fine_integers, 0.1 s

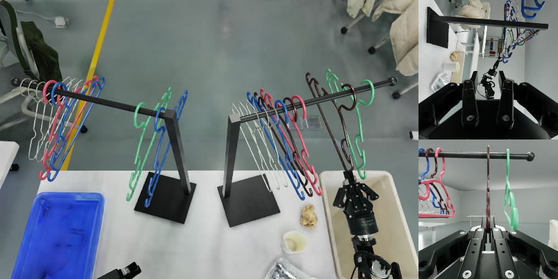R 491 -409 410, 91 22 34, 24 -97 0, 6. L 238 191 337, 58 -82 -5, 9 0 100, 39. Camera 159 -25 1223, 48 2 -88, 2 -100 -1
49131,-40907,40975,-16819,-1964,-24086,574,23849,19075,33704,15432,5512,4166,3905

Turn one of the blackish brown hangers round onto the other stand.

49445,-40858,40202,-16690,-1828,-24120,0,23866,19089,33717,15422,5517,4173,4048
